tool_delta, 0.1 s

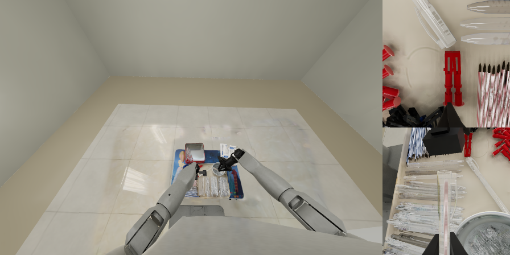R 229 890 248, -64 69 -33, -7 37 93, 9. L 24 1001 234, 0 100 1, -4 1 -100, 0. Base. Camera 1029, 0 80 60, 100 0 0

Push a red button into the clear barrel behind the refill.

R504500503500500500491 L500502504500500500500 B500500500
